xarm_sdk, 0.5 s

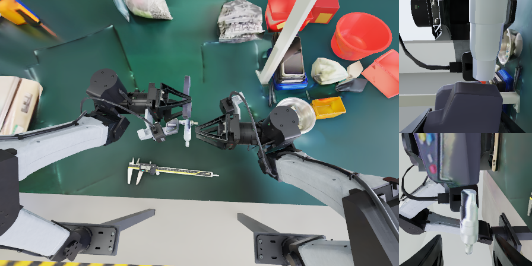R 292 -38 188, -1 100 0, -1 0 -100, 42. L 364 3 200, 1 -100 -2, -1 2 -100, 49. Camera 147 -50 624, 31 3 -95, 4 -100 -2
right.set_servo_cartesian([292.3, -38.5, 188.1, -90.1, 0.4, 0.4])
right.set_gripper_position(367)
left.set_servo_cartesian([364.1, 3.3, 199.7, -91.4, -0.3, -179.1])
left.set_gripper_position(425)

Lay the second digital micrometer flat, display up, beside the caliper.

right.set_servo_cartesian([291.6, -38.9, 185.3, -90.3, 0.9, 0.4])
right.set_gripper_position(378)
left.set_servo_cartesian([363.1, 2.2, 197.2, -91.6, -0.2, -179.4])
left.set_gripper_position(56)
